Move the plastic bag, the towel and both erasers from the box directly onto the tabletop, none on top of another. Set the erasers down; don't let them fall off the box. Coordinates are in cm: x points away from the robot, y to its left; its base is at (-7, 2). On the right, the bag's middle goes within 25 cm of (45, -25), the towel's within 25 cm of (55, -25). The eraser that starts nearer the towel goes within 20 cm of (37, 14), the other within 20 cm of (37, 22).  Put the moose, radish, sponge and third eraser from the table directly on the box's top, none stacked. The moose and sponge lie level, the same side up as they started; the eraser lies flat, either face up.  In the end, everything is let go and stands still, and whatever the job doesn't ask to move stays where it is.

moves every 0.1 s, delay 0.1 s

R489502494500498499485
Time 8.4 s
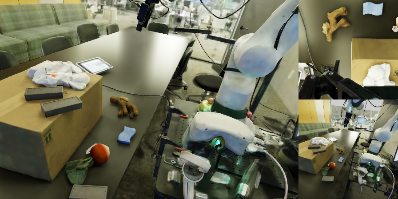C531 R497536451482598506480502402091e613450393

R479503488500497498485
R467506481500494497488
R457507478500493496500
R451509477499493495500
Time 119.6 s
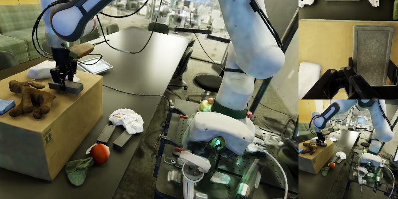C531 R428597416502600499482499402053e531475404

R487511506
R487512506
R487511506
R487508506
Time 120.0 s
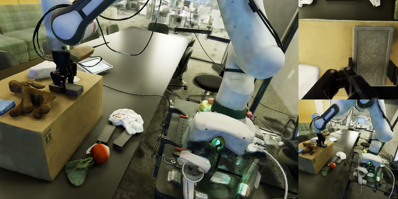C531 R428599416502600499482499402053e530476404

R487506505
R488506505
R488506505
R490506505
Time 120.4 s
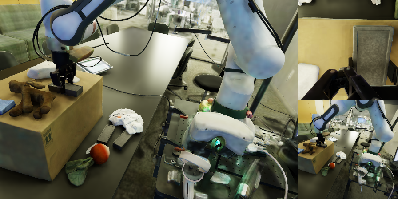C531 R427600416501600499482500402053e529477404

R493506503
R496506502
R497506501
R498506501
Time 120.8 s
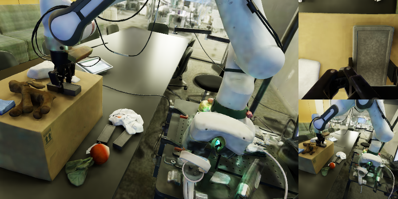C531 R426600417500600500481500402053e529478405

R498505500
R499505500
R499505500
R499505500501500500521
R499505500501500500521
R499504500501500500521
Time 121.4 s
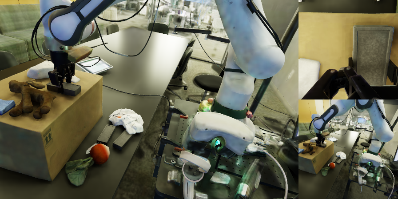C531 R425600417500600500481500402056e528478404

R499502500501500500514
R498486499501500500505
R499471499
R499450504501501503500
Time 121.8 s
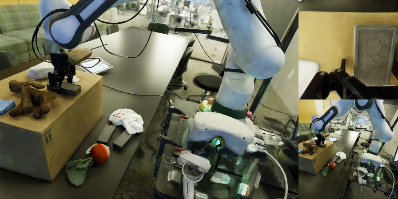C531 R425601417500600500482500402073e528479404

R502432509501502504500
R504427525501502505500
R506430538501503505500
R507447545500502504500
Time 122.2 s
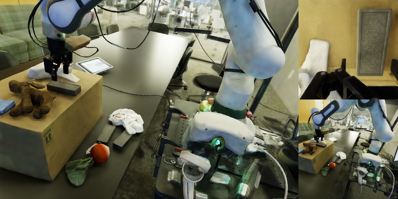C531 R420586422493600502480501402073e532474405

R508464547500502503500
R508479535
R505487531500501501500
R502490527499501501500
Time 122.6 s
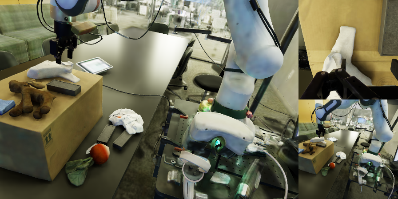C531 R420576436488599504478501403073e536471408

R501491520
R499494521499500502500
R498496520
R498497518500500502500
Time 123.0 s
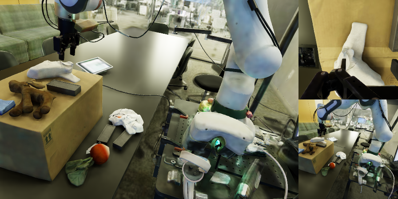C531 R420575443487599504477500403073e536471410

R497498517
R497498514
R497498512500500502500
R498498510
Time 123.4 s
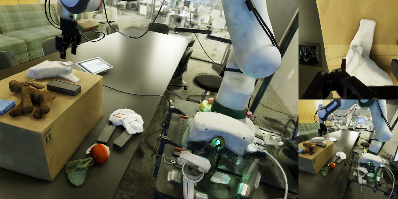C531 R419576448485599504476501403073e535472411

R498498510
R499498510
R498498510
R499498509
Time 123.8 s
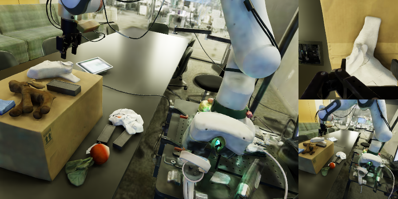C531 R418576451484599505476501403073e534473412

R499497506
R500496504
R500496502
R500495501
